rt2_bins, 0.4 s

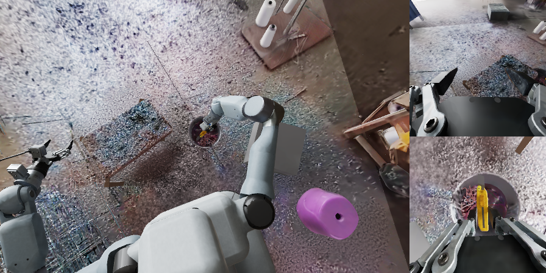R 439 -204 147, -13 32 -94, 92 38 0, 25. L 541 463 534, 76 -30 -57, -36 -93 1, 101. Camera 158 -92 1418, 19 -7 -98, -35 -94 0

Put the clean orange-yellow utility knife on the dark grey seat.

0 125 124 137 128 128 123 255 128 128 128 128 128 128 0
